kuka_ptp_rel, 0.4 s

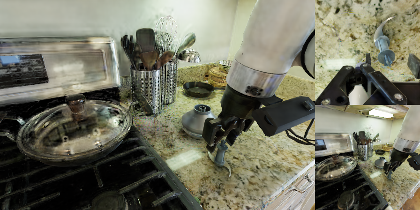R joints 5 7 19 -148 -21 164 44, 440 210 62, 18 2 -98, 1 100 2, 61. Camera 215 506 345, 79 -41 -46, -46 -89 1

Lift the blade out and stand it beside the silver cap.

PTP_REL {A1 1.70, A2 -9.62, A3 -0.01, A4 1.10, A5 11.61, A6 -9.64, A7 -9.26}
GRIP(61.6)
